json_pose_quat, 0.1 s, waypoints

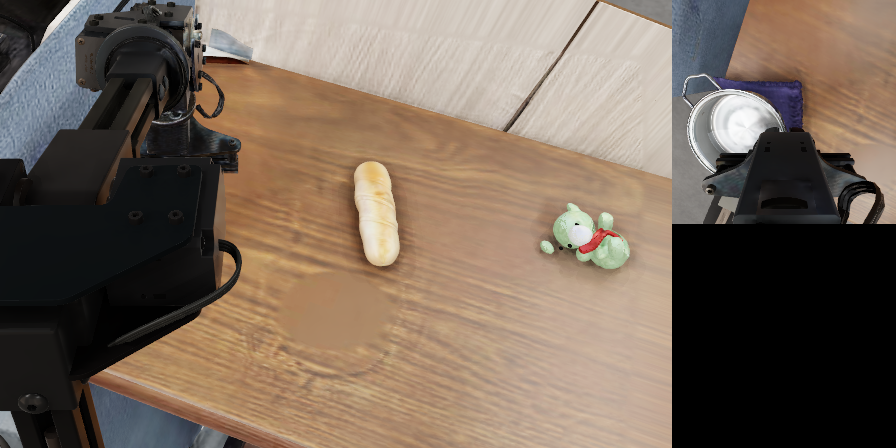R 300 165 76, -5 11 -99, 47 -87 -12, 10. Camera -2 -106 589, 52 23 -82, 40 -91 0
{"arm": {"position": [0.300, 0.165, 0.076], "rotation": [0.060, -0.968, -0.244, 0.011], "gripper": 0.010}}

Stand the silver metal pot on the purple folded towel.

{"arm": {"position": [0.300, 0.165, 0.074], "rotation": [0.059, -0.967, -0.246, 0.013], "gripper": 0.000}}
